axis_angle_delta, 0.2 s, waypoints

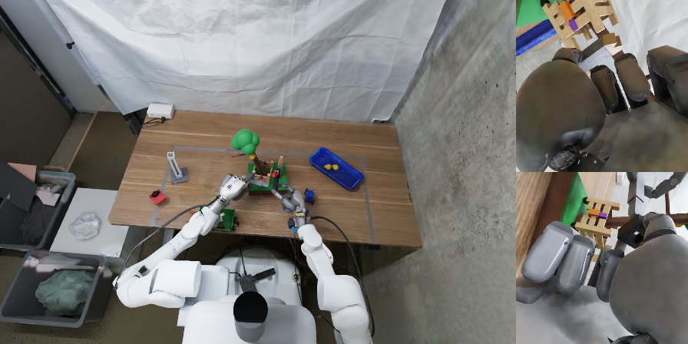R 460 -44 185, 38 92 3, -79 31 53, 32, tips -31 -145 235, -28 -188 236, -7 -141 131, 15 -145 126, 32 -145 125. L 499 64 172, 68 -48 -56, 61 -6 79, 15, tips -45 149 235, -45 172 236, -17 134 146, 1 139 144, 16 149 121. Camera -128 5 1299, 51 3 -86, 8 -100 2

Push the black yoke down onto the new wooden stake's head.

right position: 0.7 -0.8 0.6; rotation: -0.83 -0.21 0.51 4.8; gripper: 0.0; index: 0.0 0.0 0.0; middle: 0.0 0.0 0.0; little: 0.0 0.0 0.0
left position: -0.6 1.6 -0.4; rotation: 0.32 0.71 0.63 1.6; gripper: 0.0; thumb: 0.0 0.0 0.0; index: 0.0 0.0 0.0; ring: 0.0 0.0 0.0
